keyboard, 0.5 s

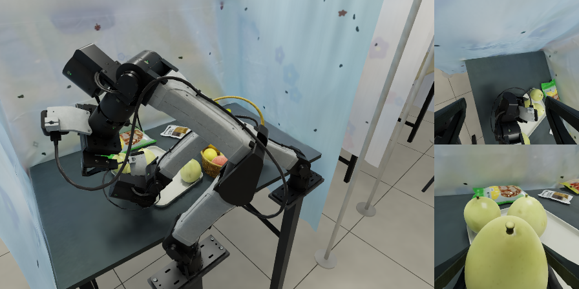R -278 656 771, -37 23 90, 92 -3 38, 73. L -277 359 487, -64 76 14, -31 -42 86, 98. Camera 719, 0 58 82, 100 1 0

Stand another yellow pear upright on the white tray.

R> f4 x10
